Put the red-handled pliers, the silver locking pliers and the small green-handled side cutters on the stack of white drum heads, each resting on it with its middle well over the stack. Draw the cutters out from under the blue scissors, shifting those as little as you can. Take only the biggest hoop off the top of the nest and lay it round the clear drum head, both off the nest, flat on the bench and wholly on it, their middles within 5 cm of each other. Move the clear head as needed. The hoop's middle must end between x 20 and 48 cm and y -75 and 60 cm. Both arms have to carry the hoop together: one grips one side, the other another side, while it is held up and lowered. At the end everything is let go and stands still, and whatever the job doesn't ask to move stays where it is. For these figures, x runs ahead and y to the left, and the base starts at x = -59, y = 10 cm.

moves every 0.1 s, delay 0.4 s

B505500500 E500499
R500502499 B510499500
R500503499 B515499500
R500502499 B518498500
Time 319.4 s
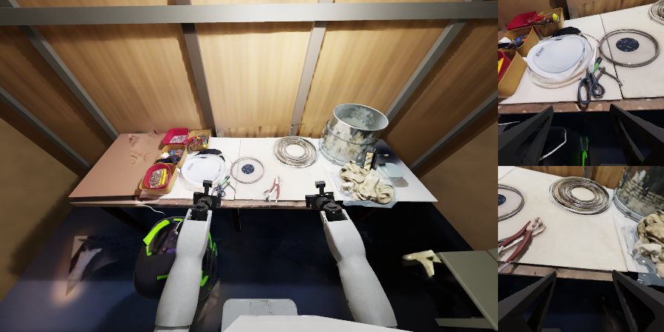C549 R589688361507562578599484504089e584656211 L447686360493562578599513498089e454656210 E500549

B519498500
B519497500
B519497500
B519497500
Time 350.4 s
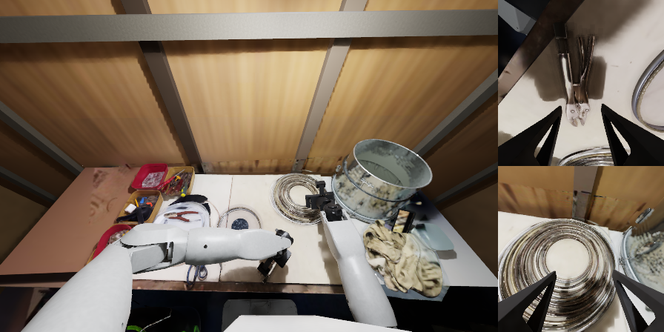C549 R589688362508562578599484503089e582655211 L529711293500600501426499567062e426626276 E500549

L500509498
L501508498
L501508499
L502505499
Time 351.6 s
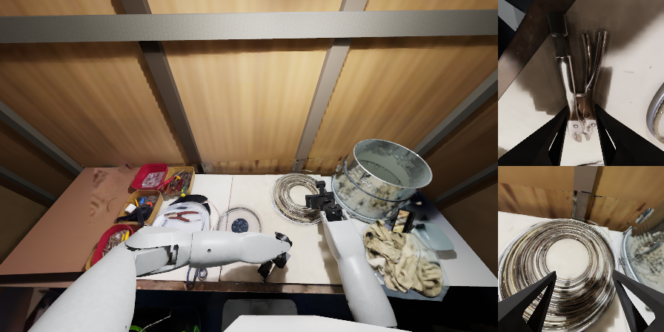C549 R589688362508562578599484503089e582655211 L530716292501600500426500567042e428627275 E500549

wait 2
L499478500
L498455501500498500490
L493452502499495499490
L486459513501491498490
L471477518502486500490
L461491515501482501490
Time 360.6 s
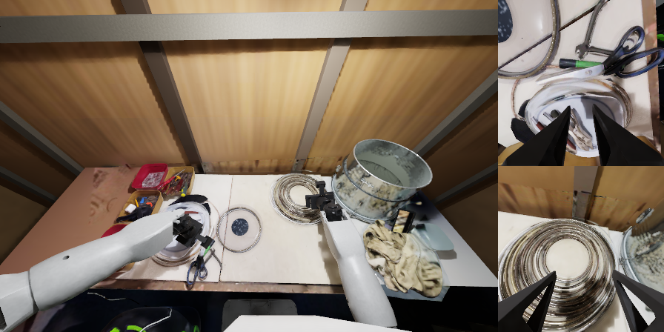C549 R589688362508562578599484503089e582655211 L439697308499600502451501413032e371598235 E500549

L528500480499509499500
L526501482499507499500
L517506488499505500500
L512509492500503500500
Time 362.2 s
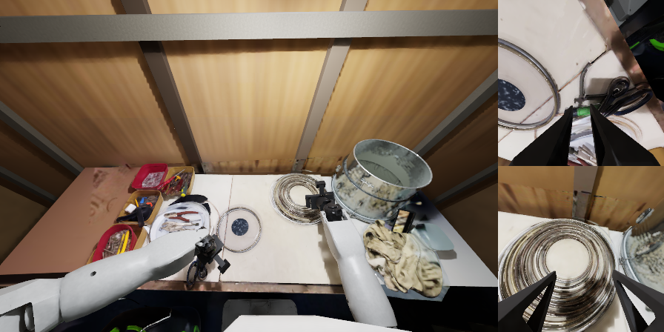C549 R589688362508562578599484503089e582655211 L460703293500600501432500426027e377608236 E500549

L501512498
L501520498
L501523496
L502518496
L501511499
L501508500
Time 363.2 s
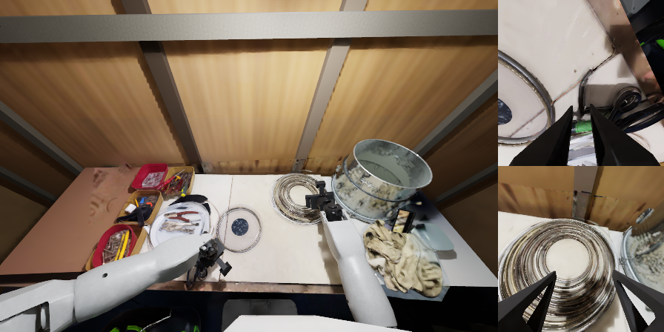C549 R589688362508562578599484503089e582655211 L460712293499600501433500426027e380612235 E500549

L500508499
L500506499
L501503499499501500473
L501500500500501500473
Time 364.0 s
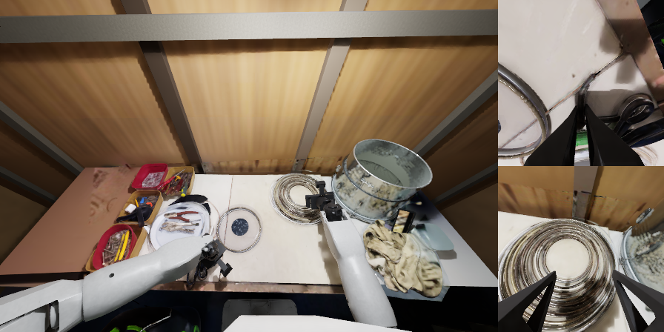C549 R589688362508562578599484503089e582655211 L460717292500600501432500426008e381614235 E500549

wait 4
L503499500
L507498499
L518498498
L530498497
L534491498
L531485498
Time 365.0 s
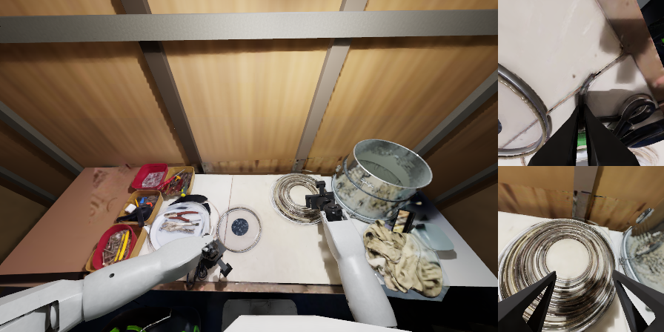C549 R589688362508562578599484503089e582655211 L461717292499600501433500426008e382615236 E500549

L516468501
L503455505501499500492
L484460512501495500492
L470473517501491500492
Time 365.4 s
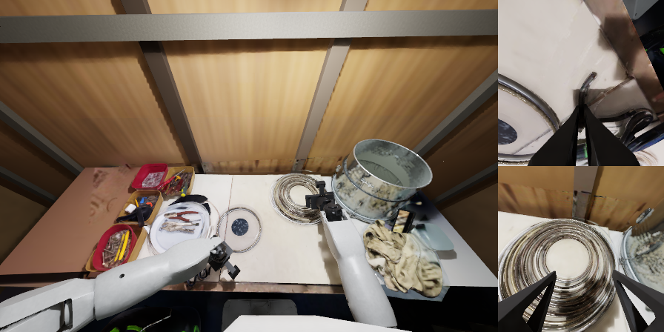C549 R589688362508562578599484503089e582655211 L472715289500600499432499427009e384617237 E500549

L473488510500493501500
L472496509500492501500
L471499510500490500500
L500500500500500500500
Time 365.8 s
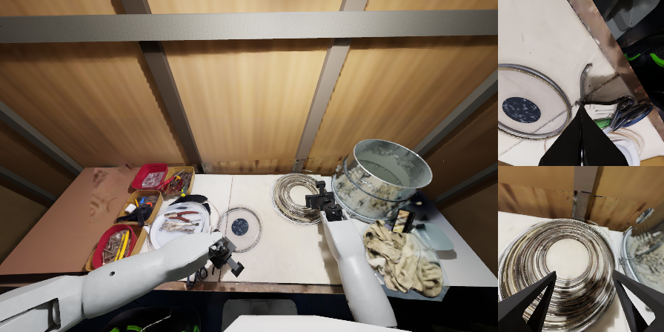C549 R589688362508562578599484503089e582655211 L469700293501600500436500423000e382613238 E500549

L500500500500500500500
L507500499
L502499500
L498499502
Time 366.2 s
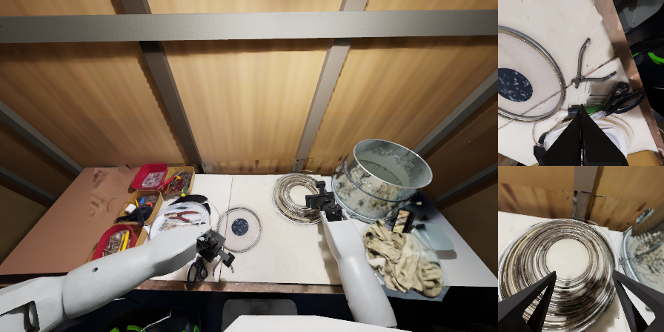C549 R589688362508562578599484503089e582655211 L459699297499600501444500417000e378609237 E500549

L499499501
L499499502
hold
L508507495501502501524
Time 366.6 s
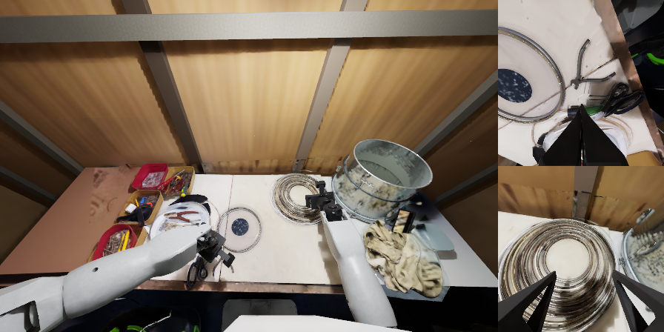C549 R589688362508562578599484503089e582655211 L463699295501600499443500418000e378609237 E500549

L515513490501504501524
L520515488500504500518
L521513487499504499500
L513508495
L508507498
L506509498500501500500
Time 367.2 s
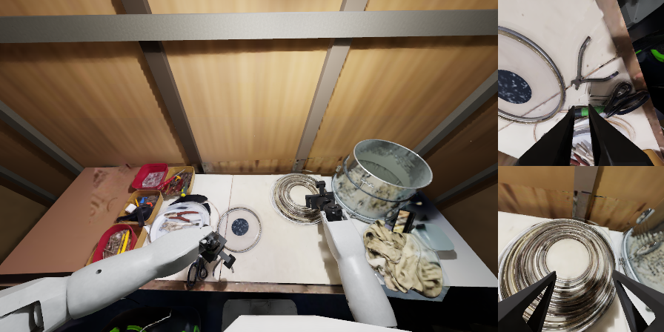C549 R589688362508562578599484503089e582655211 L466702293500600501440500420023e380611237 E500549

L506510496
L508508496
L507507497500501500500
L506507498
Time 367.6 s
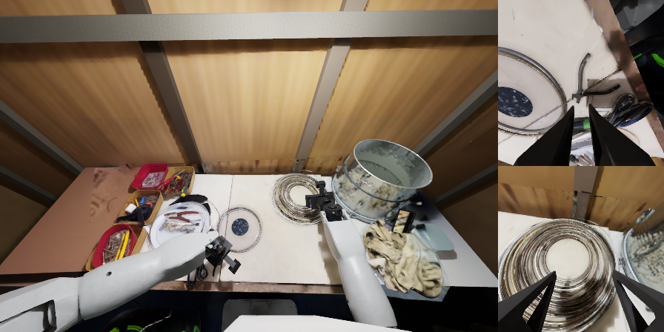C549 R589688362508562578599484503089e582655211 L469705292500600501439500421023e382614237 E500549

L506507497
L505505498
L504503498
L503501499
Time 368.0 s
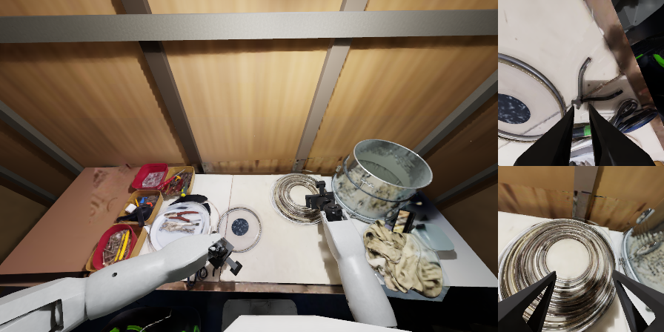C549 R589688362508562578599484503089e582655211 L470708291499600501438500422023e384616237 E500549

L502501499
L502501499
L502501499
hold
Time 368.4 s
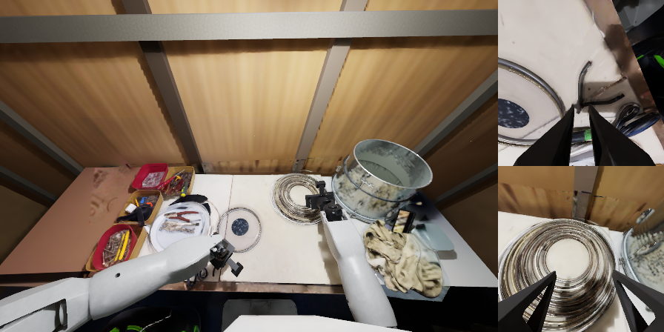C549 R589688362508562578599484503089e582655211 L471709291499600500438500422023e384617237 E500549

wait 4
L502506499
L503511498
L504513497
L504510497499501500500
L502508499
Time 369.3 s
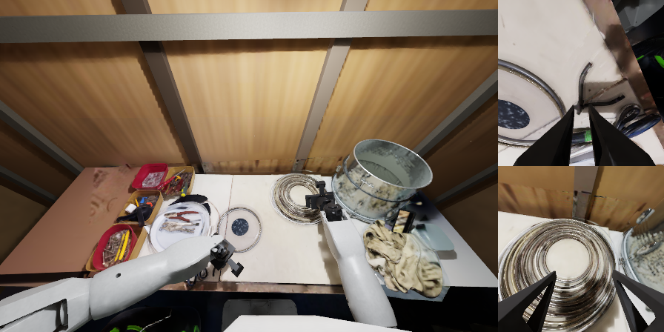C549 R589688362508562578599484503089e582655211 L471710291500600501438500422023e385618237 E500549

L501507501
L500508500
L500508499
L500507499
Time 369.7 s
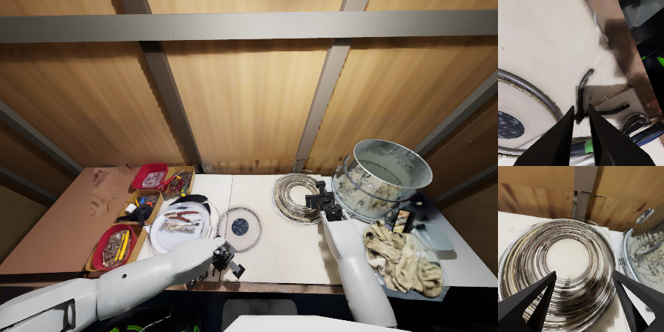C549 R589688362508562578599484503089e582655211 L473714290499600500437500422023e387620237 E500549

L500504500500500500477
L501502500500500500477
L501502500500500499490
L499502499500500500492
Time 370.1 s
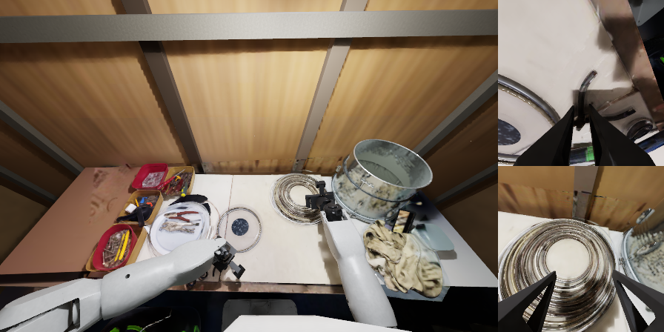C549 R589688362508562578599484503089e582655211 L473717290499600500437500422023e387620237 E500549

L499502499500500500492
L499502499500500500492
L499502499
L499502499
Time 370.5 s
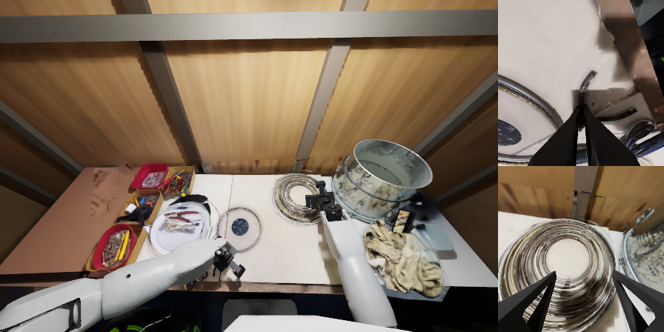C549 R589688362508562578599484503089e582655211 L473717290500600501437500422008e387620237 E500549

L499502499
L499502499
L499502499
L499502499
L499502499
L499502499
L499502499
L499502499
L499502499
L499502499
L499502499
L499493499
L499483499
L499466500
L497452502
L484457509500496500492
L471465520502492500492
L461482520501490501492
L460493516500489501492
L462497516500489501492
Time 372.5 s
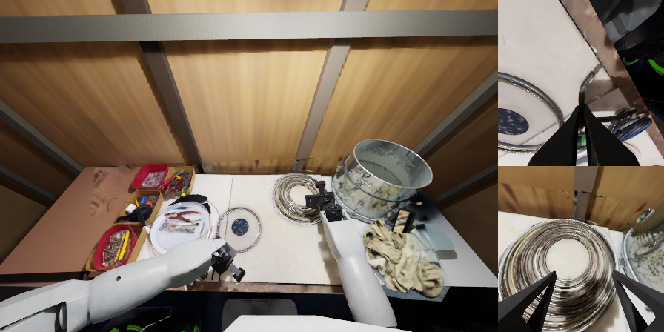C549 R589688362508562578599484503089e582655211 L473704287501600499438500422008e383615236 E500549

L476497509500494501492
L476497507500494501492
L472497512500491500492
L465497517500490500492
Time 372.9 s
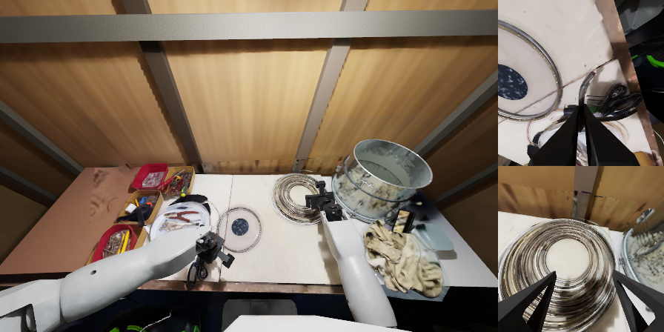C549 R589688362508562578599484503089e582655211 L458700296500600501450501413008e377608235 E500549

L472497511500493501492
L474496511500493501492
L472496511500492500492
L466497515500490500492
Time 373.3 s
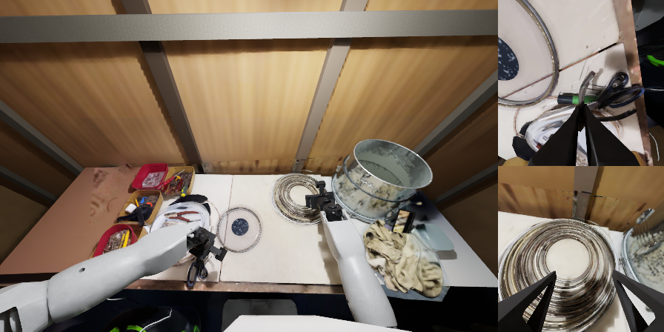C549 R589688362508562578599484503089e582655211 L449700300501600500459500409008e374605233 E500549

L473496511500493501492
L474496511500493501492
L473496512500492500492
L467496516500490500492
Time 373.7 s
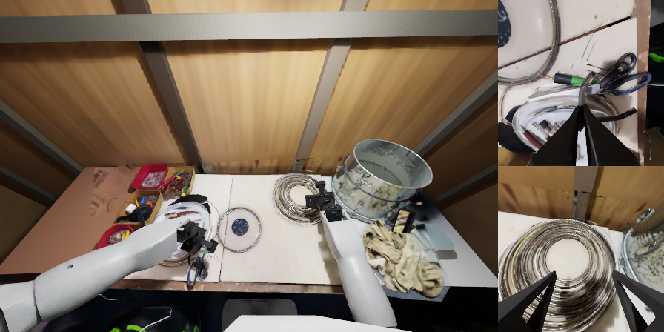C549 R589688362508562578599484503089e582655211 L438700304501600500470500405008e371601231 E500549

L474496512500494501492
L476500510500495501492e499499496
L479503510500495500492e500502496
L480506509500494500492
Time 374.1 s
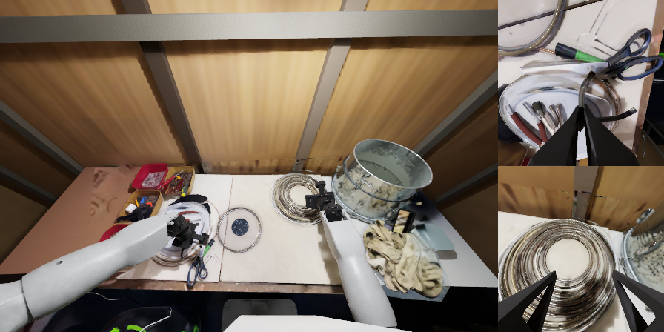C549 R589688362508562578599484503089e582655211 L428700309500600500481500402008e370598230 E500549

L487504504499496500492
L493505504
L497506506500499499492
L498506506
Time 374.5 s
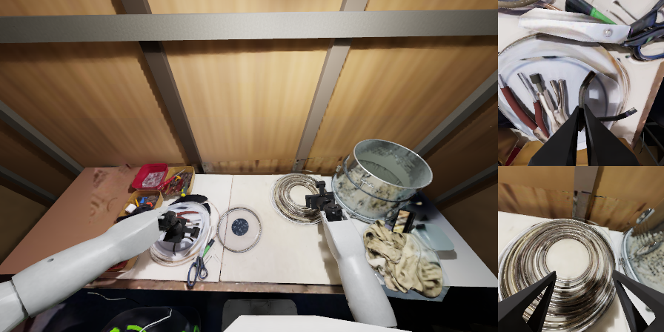C549 R589688362508562578599484503089e582655211 L417702313498600500489500401008e369598229 E500549

L498504505
L499503504
L499503504
L499504503500499499492
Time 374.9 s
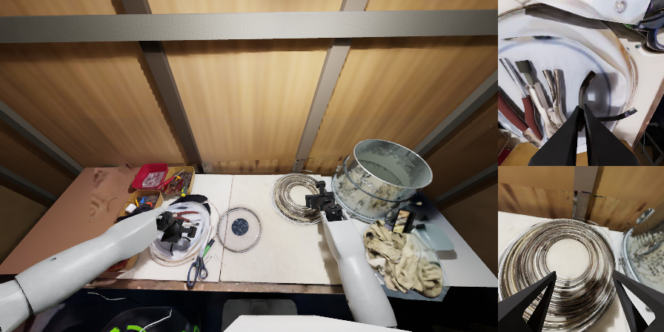C549 R589688362508562578599484503089e582655211 L414706314498600500491500400008e370599229 E500549

L498503503
L500502502
L501499502500500499514
L503497503501500499512
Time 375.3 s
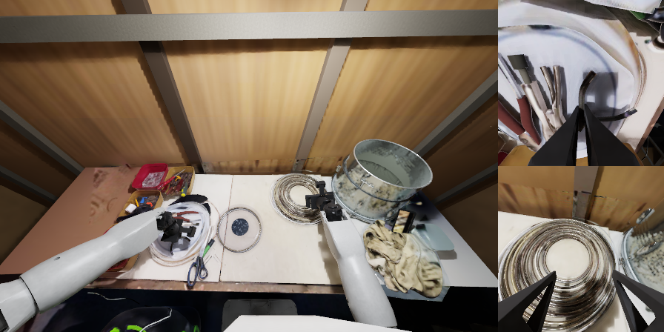C549 R589688362508562578599484503089e582655211 L412708315499600500491500400008e371600230 E500549

L503497502500500500510
L502497502
L502496502
L502497501
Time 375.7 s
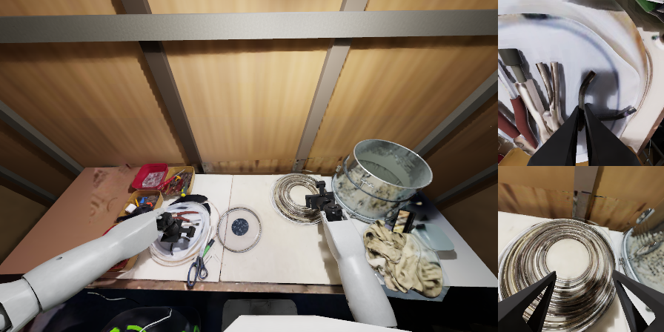C549 R589688362508562578599484503089e582655211 L412710315499600500492500400018e371601230 E500549

L500498501
hold
hold
hold
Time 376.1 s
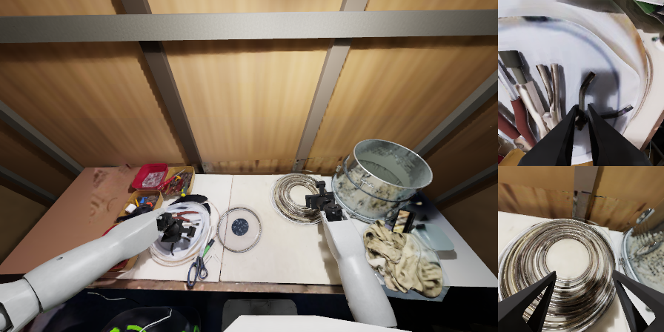C549 R589688362508562578599484503089e582655211 L412710314500600500492500400019e371601230 E500549

R491501497498495500500 L500485500
R483502495496490499500 L500470500
R480501493495488499500 L498461501
R492500496497494498500 L494473503
R487500495497491498500 L495479502
R475501491494485498500 L498480499
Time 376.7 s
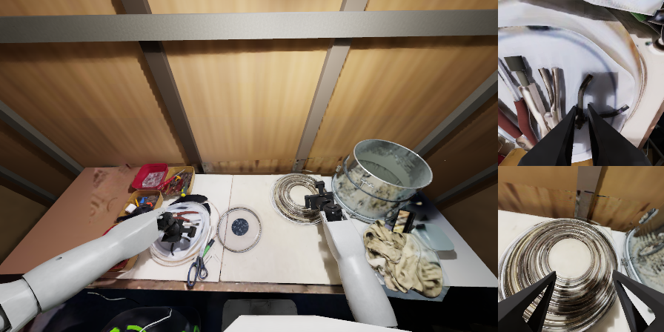C549 R585689361502564577598485510089e584655211 L415705313500600499491499400019e370599229 E500549

R467501489493482498500 L501485498
R476498492494483496500 L497494500
R476498494495483495494 L497499501
R474498493495483495494
